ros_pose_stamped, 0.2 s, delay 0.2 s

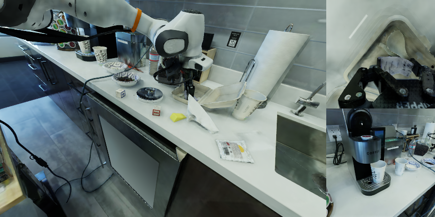R 741 -436 16, 25 -4 -97, 71 68 16, 65. Camera 207 -676 326, 66 47 -58, 63 -77 10
pose: {position: {x: 0.7414, y: -0.4357, z: 0.0160}, orientation: {x: 0.397, y: 0.909, z: 0.032, w: 0.126}}
gripper: {position: 0.0652}

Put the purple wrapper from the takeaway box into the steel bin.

pose: {position: {x: 0.7202, y: -0.3938, z: 0.0916}, orientation: {x: 0.382, y: 0.914, z: 0.031, w: 0.136}}
gripper: {position: 0.0541}
